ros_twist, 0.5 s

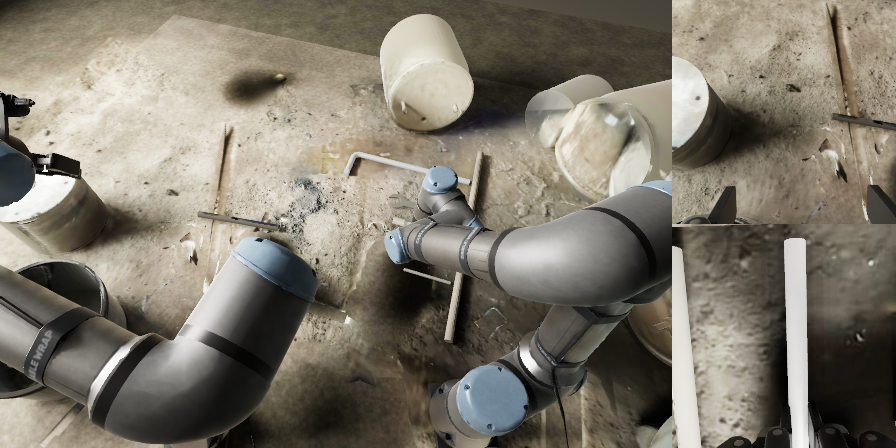R 453 -256 23, 1 0 -100, -94 33 -1, 14. L 375 534 435, 48 1 -88, 0 -100 -2, 88. Camera -124 4 996, 56 -2 -83, -1 -100 1

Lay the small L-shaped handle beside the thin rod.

right_twist: {linear: {x: 0.000, y: 0.001, z: -0.001}, angular: {x: 0.00, y: -0.01, z: 0.00}}
right_gripper: {position: 0.031}
left_twist: {linear: {x: 0.000, y: 0.000, z: 0.000}, angular: {x: 0.00, y: 0.00, z: 0.00}}
left_gripper: {position: 0.088}
